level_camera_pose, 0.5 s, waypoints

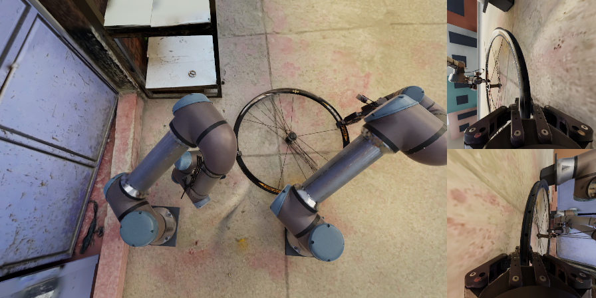R 545 1032 427, -83 51 -24, -48 -86 -15, 24. L 32 1037 276, 79 57 23, -55 82 -16, 27. Camera 1083, -4 96 28, 100 4 0
R636758357417551476452414485024 L508759319579557523445582484027

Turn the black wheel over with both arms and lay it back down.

R636758357417550476452413485000 L508759319579557524445582484000
